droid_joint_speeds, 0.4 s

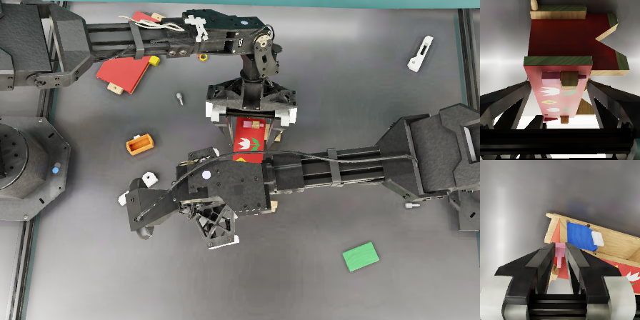R joints 8 46 -42 -1 94 -7, -64 57 84, 4 -14 -99, 97 26 0, 9. L joints 19 31 -8 -28 80 -60, 56 13 74, -49 2 -87, -4 -100 0, 60. Camera -173 14 812, 25 2 -97, 3 -100 -1

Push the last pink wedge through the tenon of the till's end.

[0.00, 0.00, 0.01, 0.00, 0.00, 0.01, 1.00, 0.00, -0.01, 0.01, 0.00, -0.01, -0.01, 0.79]
